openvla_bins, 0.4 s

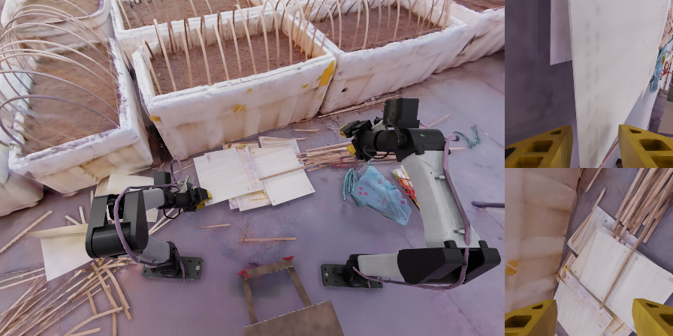R 304 -89 685, -28 -14 95, 53 80 28, 50. L -178 124 846, 80 5 60, 50 -62 -61, 30. Camera 832, 2 -53 -85

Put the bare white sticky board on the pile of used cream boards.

128 128 128 128 128 128 136 128 127 126 128 130 127 68
